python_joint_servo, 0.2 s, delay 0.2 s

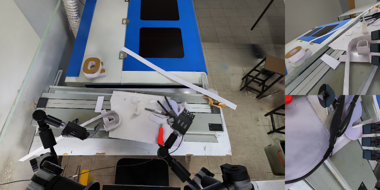R joints 108 -91 -117 -68 91 -80 -87, 466 -247 78, 13 11 -99, -29 95 6, 95, tips -112 -47 142, -145 -155 137, -120 -177 137, -95 -196 129. L joints -84 -44 -142 93 -97 -136 -27, 416 435 122, 93 -1 -38, -1 -100 1, 114, tips -112 41 144, -161 175 130, -136 196 130, -109 215 122. Camera 34 2 1273, 47 1 -88, 3 -100 1
right.servo_j([1.887, -1.588, -2.041, -1.188, 1.586, -1.392, -1.522])
right.gripper.move(0.095)
right.move_thumb(-0.112, -0.047, 0.142)
right.move_index(-0.145, -0.155, 0.137)
right.move_middle(-0.120, -0.177, 0.137)
right.move_ring(-0.095, -0.196, 0.129)
left.servo_j([-1.466, -0.767, -2.484, 1.615, -1.701, -2.380, -0.471])
left.gripper.move(0.114)
left.move_thumb(-0.112, 0.041, 0.144)
left.move_index(-0.161, 0.175, 0.130)
left.move_middle(-0.136, 0.196, 0.130)
left.move_ring(-0.109, 0.215, 0.122)

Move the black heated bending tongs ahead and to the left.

right.servo_j([1.914, -1.584, -2.018, -1.164, 1.626, -1.313, -1.672])
right.gripper.move(0.090)
right.move_thumb(-0.112, -0.048, 0.141)
right.move_index(-0.141, -0.150, 0.138)
right.move_middle(-0.116, -0.172, 0.138)
right.move_ring(-0.092, -0.191, 0.130)
left.move_index(-0.161, 0.174, 0.130)
left.move_middle(-0.135, 0.196, 0.130)
